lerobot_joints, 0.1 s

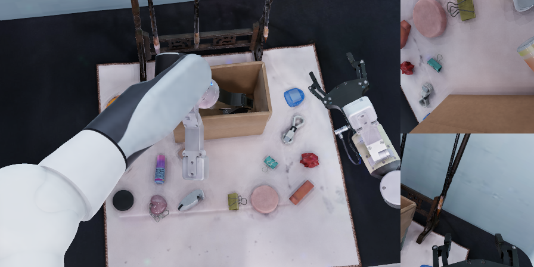R joints 13 34 -25 -81 14 -8 -2, 604 -225 147, 95 31 -3, 30 -88 38, 69. L joints -82 2 113 -37 36 -43 -13, 575 -38 62, 19 -45 -87, 19 89 -42, 49. Camera 170 48 999, 35 -1 -94, -4 -100 0
{"right_j1.pos": 12.9, "right_j2.pos": 34.5, "right_j3.pos": -24.6, "right_j4.pos": -81.0, "right_j5.pos": 13.7, "right_j6.pos": -8.1, "right_j7.pos": -2.2, "right_grip.pos": 100, "left_j1.pos": -82.3, "left_j2.pos": 2.5, "left_j3.pos": 113.4, "left_j4.pos": -37.3, "left_j5.pos": 36.5, "left_j6.pos": -43.2, "left_j7.pos": -13.4, "left_grip.pos": 71}

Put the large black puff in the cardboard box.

{"right_j1.pos": 12.9, "right_j2.pos": 34.5, "right_j3.pos": -24.6, "right_j4.pos": -81.0, "right_j5.pos": 13.7, "right_j6.pos": -8.1, "right_j7.pos": -2.2, "right_grip.pos": 100, "left_j1.pos": -81.2, "left_j2.pos": 1.3, "left_j3.pos": 113.9, "left_j4.pos": -35.2, "left_j5.pos": 37.4, "left_j6.pos": -43.1, "left_j7.pos": -12.0, "left_grip.pos": 9}
